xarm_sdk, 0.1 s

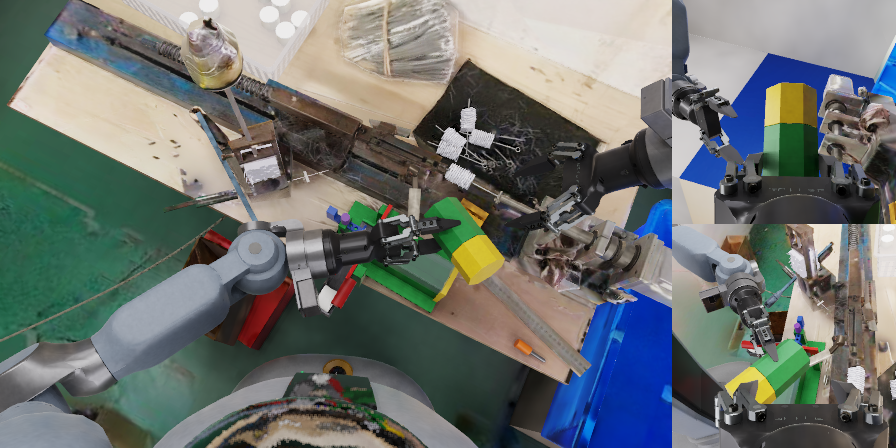R 367 -230 314, -5 62 -78, 95 -21 -23, 79. L 337 -164 234, 21 -98 8, -20 -13 -97, 58. Camera 116 -6 1044, 27 2 -96, 7 -100 0
right.set_servo_cartesian([367.4, -230.4, 313.6, -163.8, -35.5, 68.2])
right.set_gripper_position(649)
left.set_servo_cartesian([337.0, -164.1, 233.6, -85.0, -13.0, -169.2])
left.set_gripper_position(478)

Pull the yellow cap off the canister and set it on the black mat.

right.set_servo_cartesian([367.5, -230.5, 313.5, -163.8, -35.5, 68.3])
right.set_gripper_position(655)
left.set_servo_cartesian([337.8, -164.5, 235.0, -84.7, -21.9, -167.8])
left.set_gripper_position(389)
